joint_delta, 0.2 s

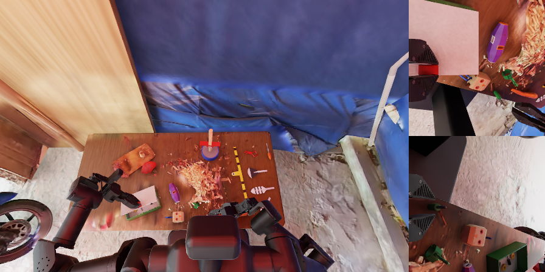R joints 16 -43 26 -145 15 33 76, 160 -12 91, -23 67 -70, 95 33 0, 22. L joints 44 75 36 -110 28 41 -92, 239 370 141, -28 -63 -72, -76 -31 57, 16. Camera 64 8 1268, 45 1 -90, -1 -100 -1

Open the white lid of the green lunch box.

R500500500500500500500499 L472644388623646445504484
